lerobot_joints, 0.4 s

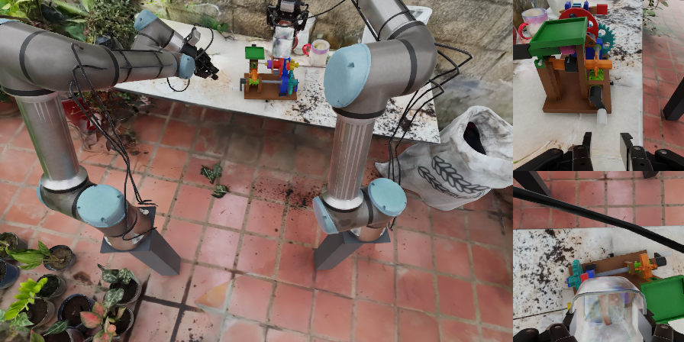R joints 101 -69 67 -88 -89 25, 602 -151 278, 0 3 -100, 24 97 3, 68. L joints 66 -67 104 -147 -129 -121, 574 114 133, -2 -69 -73, -100 1 1, 34. Camera -341 3 944, 49 -4 -87, -4 -100 2
{"right_j1.pos": 101.1, "right_j2.pos": -69.2, "right_j3.pos": 66.9, "right_j4.pos": -87.6, "right_j5.pos": -88.5, "right_j6.pos": 25.1, "right_grip.pos": 78, "left_j1.pos": 65.8, "left_j2.pos": -67.4, "left_j3.pos": 103.7, "left_j4.pos": -146.7, "left_j5.pos": -129.2, "left_j6.pos": -121.0, "left_grip.pos": 39}

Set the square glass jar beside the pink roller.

{"right_j1.pos": 108.3, "right_j2.pos": -56.7, "right_j3.pos": 49.3, "right_j4.pos": -82.7, "right_j5.pos": -88.1, "right_j6.pos": 19.3, "right_grip.pos": 32, "left_j1.pos": 65.8, "left_j2.pos": -67.4, "left_j3.pos": 103.7, "left_j4.pos": -146.7, "left_j5.pos": -129.2, "left_j6.pos": -121.0, "left_grip.pos": 39}
